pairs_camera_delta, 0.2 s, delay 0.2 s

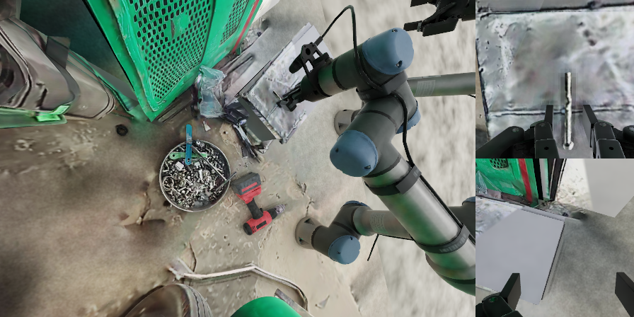R 477 -405 548, -77 -20 61, 39 -90 19, 87. L 146 -185 618, -41 0 91, 62 -73 28, 30. Camera 729, 41 0 -91

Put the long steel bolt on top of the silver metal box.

L: position x=+12 y=+0 z=-27 rotation rx=+0.1 ry=+0.0 rz=+0.1 grip=-1
